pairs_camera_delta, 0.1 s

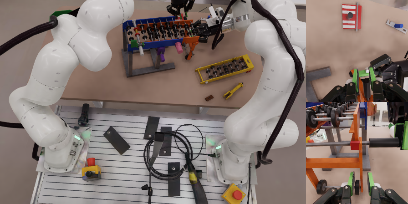R 181 -348 1179, -96 27 9, -22 -89 39, 27. L 153 -438 1134, 29 32 90, 93 -31 -19, 21. Camera 1010, 1 -40 -92

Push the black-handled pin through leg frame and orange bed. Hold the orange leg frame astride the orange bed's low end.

R: position x=+22 y=+16 z=-9 rotation rx=+0.1 ry=+0.2 rz=-0.2 grip=-1 | L: position x=+1 y=-2 z=-2 rotation rx=+0.4 ry=+0.4 rz=-0.2 grip=-21
